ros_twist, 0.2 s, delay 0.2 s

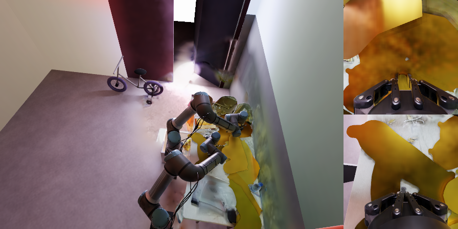R 329 324 13, -3 -1 -100, 97 22 -3, 0. L 579 580 14, 0 0 -100, 98 20 0, 31. Camera 102 -463 1626, -9 58 -81, 99 16 0

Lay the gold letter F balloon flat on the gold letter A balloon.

right_twist: {linear: {x: 0.000, y: -0.006, z: 0.002}, angular: {x: 0.00, y: 0.00, z: 0.00}}
right_gripper: {position: 0.000}
left_twist: {linear: {x: 0.000, y: 0.000, z: 0.000}, angular: {x: 0.00, y: 0.00, z: 0.00}}
left_gripper: {position: 0.001}
